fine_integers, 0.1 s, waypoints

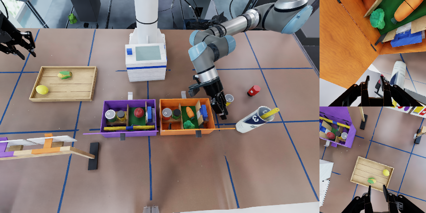R 349 -508 296, 1 0 -100, 32 -95 1, 40. L 623 328 196, 73 42 -53, -67 59 -45, 40. Camera 850 -8 793, -43 7 -90, 7 100 5
34946,-50827,29556,30938,5114,72,4011,62288,32824,19621,-11037,18250,-257,3998

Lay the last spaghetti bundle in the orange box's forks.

34943,-50841,29552,30943,5306,-52,4020,60796,44344,24510,-8029,17381,2801,3993
